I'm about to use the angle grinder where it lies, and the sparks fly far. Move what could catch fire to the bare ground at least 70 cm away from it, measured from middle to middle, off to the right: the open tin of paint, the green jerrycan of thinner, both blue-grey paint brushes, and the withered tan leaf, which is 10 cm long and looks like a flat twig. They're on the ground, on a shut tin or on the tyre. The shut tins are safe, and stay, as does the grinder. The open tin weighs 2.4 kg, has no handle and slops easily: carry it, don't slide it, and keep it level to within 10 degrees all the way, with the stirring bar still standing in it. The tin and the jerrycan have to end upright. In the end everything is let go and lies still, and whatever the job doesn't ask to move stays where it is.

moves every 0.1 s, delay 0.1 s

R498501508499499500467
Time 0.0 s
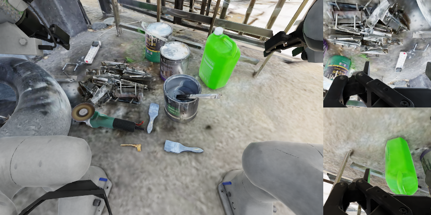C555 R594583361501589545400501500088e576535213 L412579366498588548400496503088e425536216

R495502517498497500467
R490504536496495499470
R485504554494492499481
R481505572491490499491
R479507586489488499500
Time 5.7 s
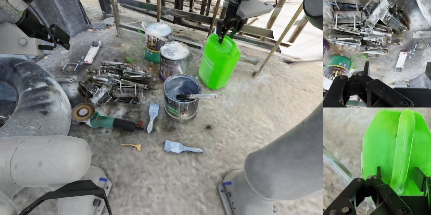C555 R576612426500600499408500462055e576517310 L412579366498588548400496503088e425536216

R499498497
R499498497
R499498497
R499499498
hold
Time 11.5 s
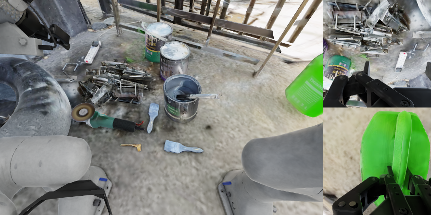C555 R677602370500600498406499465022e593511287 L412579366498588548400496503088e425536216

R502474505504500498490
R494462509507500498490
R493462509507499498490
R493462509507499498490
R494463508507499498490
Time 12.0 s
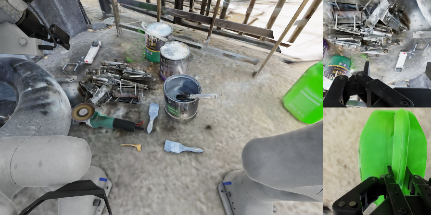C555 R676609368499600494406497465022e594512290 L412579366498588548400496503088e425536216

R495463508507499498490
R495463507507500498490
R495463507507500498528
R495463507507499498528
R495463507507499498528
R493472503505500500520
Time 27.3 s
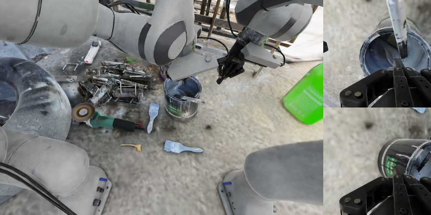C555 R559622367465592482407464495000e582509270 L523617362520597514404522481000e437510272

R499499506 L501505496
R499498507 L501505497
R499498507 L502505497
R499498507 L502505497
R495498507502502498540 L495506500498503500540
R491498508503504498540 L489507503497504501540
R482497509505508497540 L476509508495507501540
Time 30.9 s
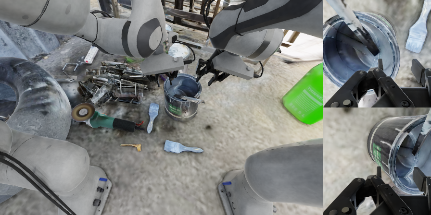C555 R544627372470595503405470511054e580509265 L503628370517599500402517495050e436510281

R497531498500499500494 L502529502500500500494
R497532499 L502531500
R497532501 L502531499
R497527502 L501527498
R498522502 L500522497
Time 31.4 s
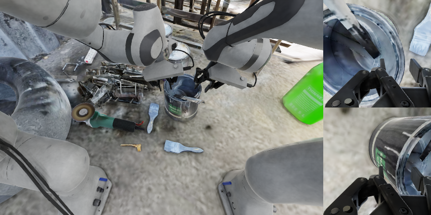C555 R543638371470595504405470513048e578509272 L505638372519598499402518493044e438511289

R498514502 L499514497
R499507502 L498507497
R500502502 L498503497
L498501497
L498501497
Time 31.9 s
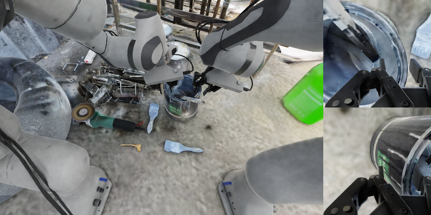C555 R542642371471596503405471513048e577509277 L505642372519598499402519493044e438512293

L498501497
L497501497
L498501497
L498500497
L498500498
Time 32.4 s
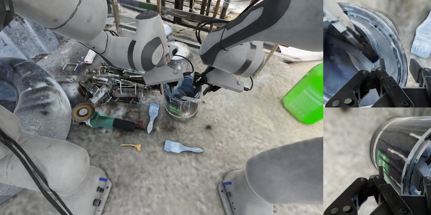C555 R542642371470595503405470510048e577509277 L505643371518598499402518495044e439512293

L498500498
L497500498
L497500498
L498500498
L498500498
L498499498
L498499498
L498499498
L498499498
L498499498
R499500499500500500460 L498499498501498501460
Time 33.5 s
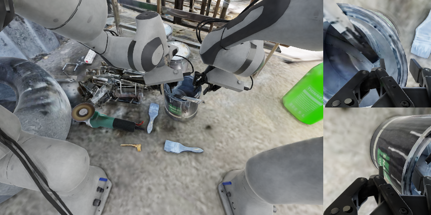C555 R543642371470595504405470510048e577509277 L505643371518598499402518496044e439512293

R499500499500500500460 L498499498501498501460
R499500499500500500460 L498499499501499500460
R500500499500500500465 L498498499500499500468
R503501498500501500473 L499498499500499500477
R503501498500501500473 L500498499500500500480
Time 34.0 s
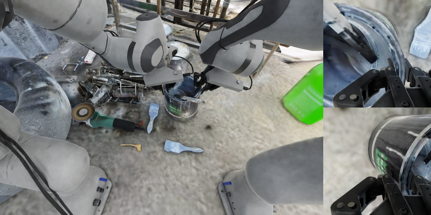C555 R542642372470595504405470510027e577509277 L505643371517599500402517495020e438511292

R503501498500501500473 L500498499500500500480
R503501498 L500498499500500500480
R503501498 L500498499
R503501498 L500498499
R503501498 L500498499
R503501498 L500498499
R503501498 L500498499
R503501498 L500498499
R501495502501501500490 L502492503502500499490
R500489506502501501490 L504486506503499499490
R498478511504501502490 L506475510504499498490
R497466515506501502490 L508465513506499498490
R497455516506501502490 L509453514506499497490
R497444516506501503490 L510443514506499497490
R504436513506502502490 L517435510505500497490
R510431510505502502490 L523432507504500497490
R525437505505503501490 L538438503504501497490
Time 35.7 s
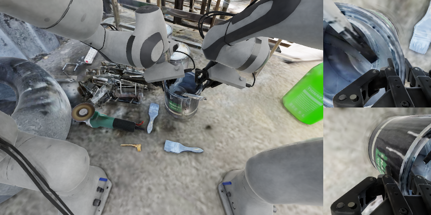C555 R542636372469595506406468510027e579509271 L505636372517599502402517495021e438511289

R538445500504504500490 L550446499503502496490
R553455495504505500490 L564456495503504496490
R563463491504506500490 L574464492503505497490
R570468490505506499490 L580469491502506497490
R574471490505506499490 L584472491501506497490
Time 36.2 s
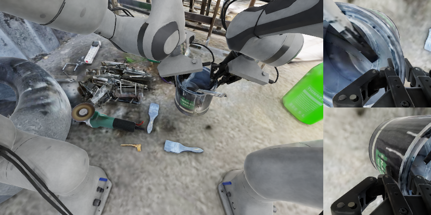C555 R557627367468595506406468513026e582511257 L520627368517598504402517497021e439511286

R576471491505506498490 L585473492500507496490
R577471491505506498490 L585473492500507496490
R578471492505506498490 L585472493500506496490
R578471492506506497490 L585472492500506496490
R579471490506507497490 L585472491500506496490
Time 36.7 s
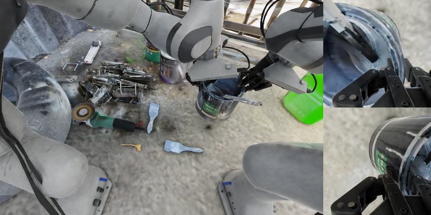C555 R582626358468594507407467519026e581514246 L546625361518598503402518503022e445514297

R580471488505507496490 L585472489500506496490
R579471484505507496490 L584471485500506496490
R579471481505506496490 L583471481499505496490
R579470477505506496490 L582470477499505496490
R578470475504505495490 L581469475499505496490
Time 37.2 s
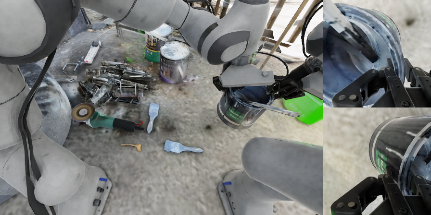C555 R606625347468594510409467525026e579516241 L570624352518598501402517510022e455520307

R577470471504505495490 L579469472499505496490
R575470467503505495490 L577470470499505495490
R573471464503505495490 L575471467499505495490
R572472463503505494490 L573472466499505495490
R566480466503505494490 L567479470499505496490
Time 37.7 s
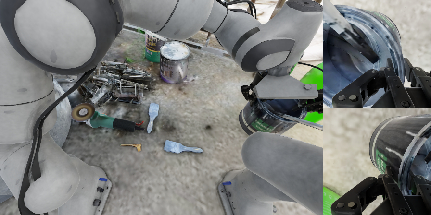C555 R628624331469594512411467530026e576517238 L592623338518598499403518516023e468529310

R561487470502505495490 L561485474499504496490
R551498480502504495490 L551496482499503496490
R544507488501502495490 L544505489499501496490
R536514498501501495490 L535511497499500495490
R530517503501500495490 L529514502499500495490
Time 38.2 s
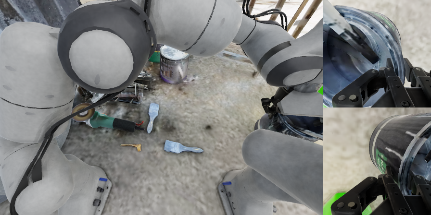C555 R640627319470594515412467534026e575517238 L605626327517598498404517520023e478536309

R525514507501499495490 L524512505500500495490
R521509510501499495490 L520507508500499495490
R518503510501499496490 L517504508500499496490
R516500509501499496490 L514503509500499497490
R511500508501500497490 L509504509
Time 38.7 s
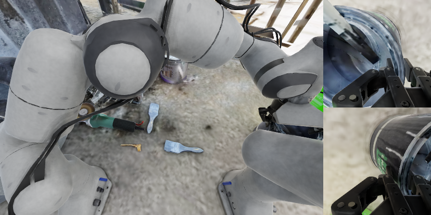C555 R643639316470595513412468535025e581514246 L607638324516599496404517520023e482542311

R506500508500500497490 L504507509501499498490
R503497508 L500507509501500498490
R499499507500499498490 L496509508
R500499506 L497508507
R501499506 L498507507
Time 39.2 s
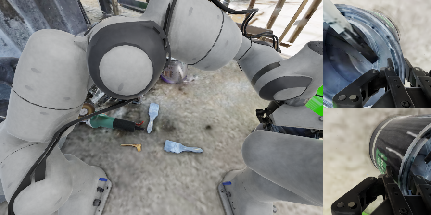C555 R642641316470595512412468535026e582513247 L606641325515599495403516520021e483543311

R502499506 L500505507
R503499506 L501504507
R504499506 L501503507
R504499506 L501503507
R504499506 L501503506
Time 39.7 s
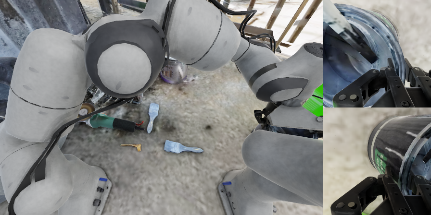C555 R641641316470594512412467535027e582513247 L605642325516599496403516520021e482542311

R505499506499500497490 L502502506
R505499506499500497490 L502502506
R505499506499500497490 L502502506
R505499506499500497490 L502502506
R505499506499500497490 L502502506
R505499505499500497490 L502502506
R505499505499500497490 L502501506
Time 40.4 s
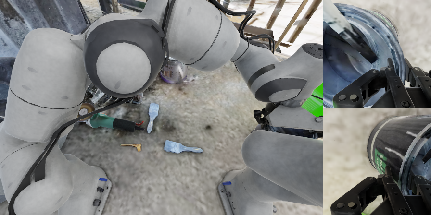C555 R641641316470594512412467535027e581514246 L605643325516599496403517520020e482542311

R506499505499499497490 L503501505
R506499505499499497490 L503501504
R507499505499499497490 L503500504
R507499505499499497490 L503500504
R507499505499499497490 L503500503
R507499505499499497490 L503500503
R507499505499499497490 L503500503
R507499505499499497490 L503500503
R507499505499499497490 L503500503
R507499505499499497490 L503500503
R507499505499499497490 L503500503
